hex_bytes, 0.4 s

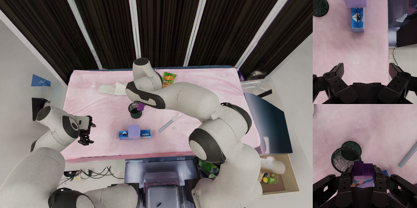R -90 904 462, -6 99 -15, 93 0 -38, 34. L -363 902 253, 26 97 1, 4 0 -100, 85. Camera 1087, 0 90 44, 100 0 0

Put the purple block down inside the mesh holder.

6FC59A7F680EC9A811FFB800800800800800800006
